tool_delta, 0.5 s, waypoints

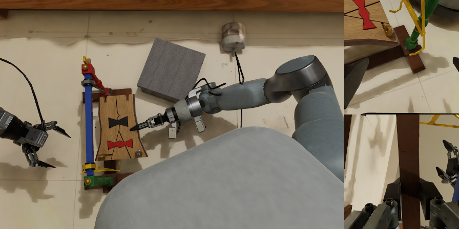R -135 1032 176, -94 7 -33, 1 -97 -23, 20. L -337 938 86, 59 74 -32, -32 -15 -94, 99. Camera 1203, 0 98 22, 100 0 0

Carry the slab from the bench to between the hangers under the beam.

R489502554500500496480 L500500500500500500501
